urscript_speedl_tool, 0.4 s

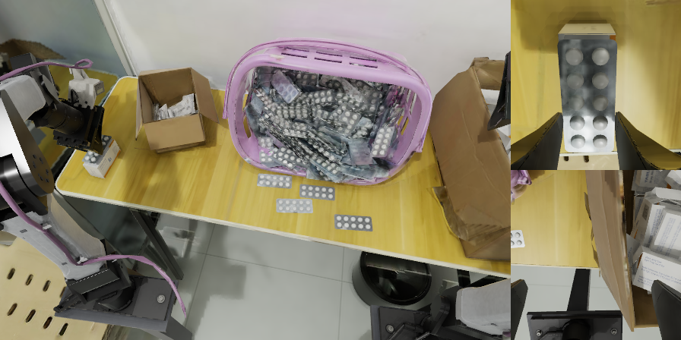R 421 403 348, 8 88 47, 99 -1 -15, 87. L -392 637 480, 11 90 41, 97 -2 -23, 36. Camera 716, 0 84 54, 100 0 0

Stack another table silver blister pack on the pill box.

speedl(in_tool([0.000, 0.000, 0.000, 0.00, 0.00, 0.00]), a=5) # right
rq_move(0) # right
speedl(in_tool([-0.003, 0.001, 0.004, -0.01, -0.01, 0.00]), a=5) # left
rq_move(90) # left
